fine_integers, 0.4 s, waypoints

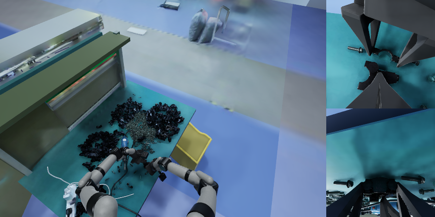R 444 69 19, 30 40 -87, -80 61 0, 46. L 463 106 30, -17 -66 -74, -97 25 0, 0. Camera -50 -31 1209, 66 4 -75, 9 -100 3
44397,6884,1870,-11806,23835,3150,4560,46341,10596,3012,15197,-19704,5940,0

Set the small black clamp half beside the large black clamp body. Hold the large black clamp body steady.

44729,7239,1827,-11771,23854,3236,4028,46258,10586,2618,15402,-19596,5909,0
